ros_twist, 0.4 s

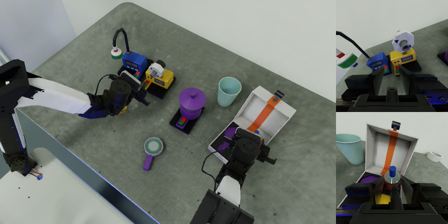R 517 -284 75, 89 -4 -44, 4 -98 17, 42. L 465 173 97, 91 21 -35, 7 -92 -38, 39. Camera 80 -241 821, 40 29 -87, 59 -81 0

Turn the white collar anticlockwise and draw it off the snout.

right_twist: {linear: {x: 0.000, y: 0.000, z: 0.000}, angular: {x: 0.00, y: 0.00, z: 0.00}}
right_gripper: {position: 0.031}
left_twist: {linear: {x: 0.008, y: -0.104, z: 0.068}, angular: {x: 0.91, y: -0.53, z: -0.39}}
left_gripper: {position: 0.072}
